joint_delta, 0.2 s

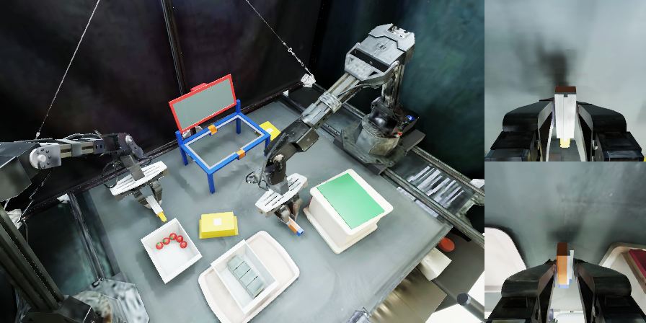R joints -5 27 7 24 61 70, -47 -39 33, -35 -4 -94, 6 -100 2, 17. L joints 52 17 25 -11 60 -35, 228 242 35, -27 -1 -96, 6 -100 -1, 19. Camera -246 265 681, 53 -38 -76, -59 -81 0

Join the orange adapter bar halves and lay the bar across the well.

R502466505496486464483 L475448490494543445481
